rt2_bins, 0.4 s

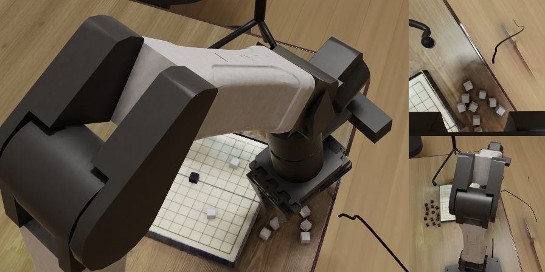R 287 -112 37, 21 -13 -97, -53 -85 0, 24. Camera -99 -167 697, 56 22 -80, 36 -93 0

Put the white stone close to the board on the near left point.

0 129 128 119 128 128 128 171
